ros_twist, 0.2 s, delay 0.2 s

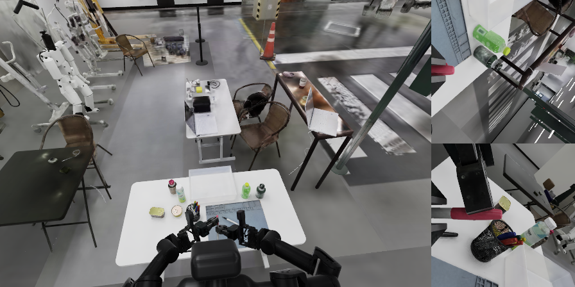R 376 -26 181, 41 82 -40, 58 -57 -58, 21. L 411 -8 220, 56 -80 -21, -58 -57 59, 12. Camera -85 -9 1349, 70 -2 -71, -4 -100 -2

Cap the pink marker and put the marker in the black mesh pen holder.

right_twist: {linear: {x: -0.044, y: -0.091, z: 0.047}, angular: {x: 0.00, y: 0.00, z: 0.00}}
right_gripper: {position: 0.026}
left_twist: {linear: {x: 0.108, y: 0.109, z: 0.022}, angular: {x: 0.19, y: -0.44, z: 0.03}}
left_gripper: {position: 0.000}
